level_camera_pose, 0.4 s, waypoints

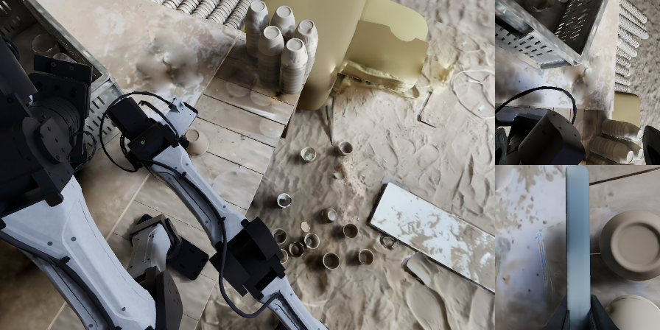R -192 701 315, -6 86 51, 84 32 -44, 12. L -270 424 248, -25 71 66, 23 -62 75, 96. Camera 785, 0 94 33, 100 0 0
R452675329494586551584532456012 L433606312475571566523438575096

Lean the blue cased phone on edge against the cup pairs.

R452677328495586550584531456000 L433606312476571566524438575096
